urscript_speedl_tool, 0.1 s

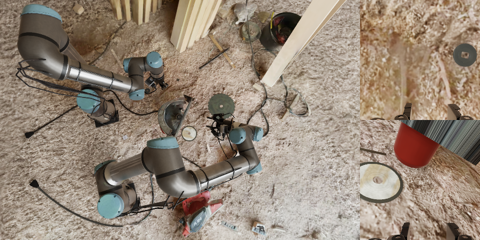R 178 1114 256, -69 63 35, 10 -40 91, 48. L -127 1121 501, -1 100 -1, -74 0 68, 46. Camera 1172, 0 97 23, 100 0 0

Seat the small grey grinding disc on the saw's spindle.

speedl(in_tool([0.057, -0.086, 0.073, 0.31, -0.12, 0.53]), a=5) # right
rq_move(115) # right
speedl(in_tool([0.000, 0.000, 0.000, 0.00, 0.00, 0.00]), a=5) # left
rq_move(121) # left
